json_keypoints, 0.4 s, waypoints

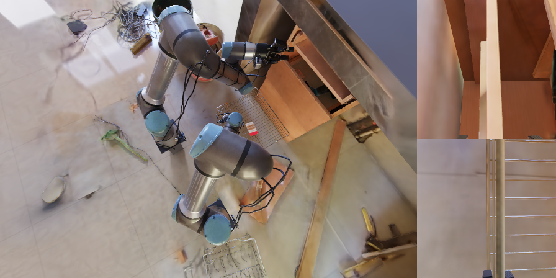R 367 103 188, 9 0 -100, 100 -2 9, 8. L 706 220 620, 82 -57 1, 1 0 -100, 51. Camera 44 -105 1309, 15 22 -96, 85 -52 1
{"right": {"points": [357.2, 103.7, 307.9, 353.4, 103.5, 187.2, 381.4, 103.0, 189.6]}, "left": {"points": [607.2, 288.5, 619.0, 706.3, 220.5, 584.4, 705.8, 220.4, 655.1]}}

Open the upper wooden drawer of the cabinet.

{"right": {"points": [358.1, 153.0, 257.5, 358.2, 152.6, 137.1, 378.5, 151.8, 138.8]}, "left": {"points": [607.2, 288.5, 619.2, 706.3, 220.4, 584.9, 705.7, 220.4, 655.2]}}
